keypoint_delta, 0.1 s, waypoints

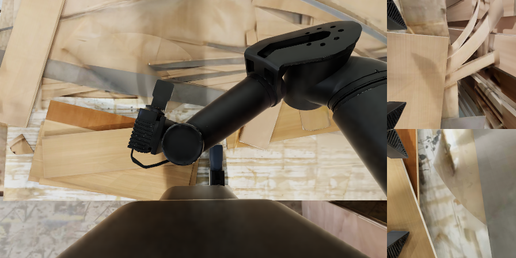R -118 540 25, -10 99 4, 95 10 -28, 103. L -743 526 95, -31 87 37, 22 -31 92, 103. Camera 561, 2 100 5, 100 -2 0

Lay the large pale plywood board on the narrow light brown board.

R502502499503501500494501501 L444503525565498505460475565
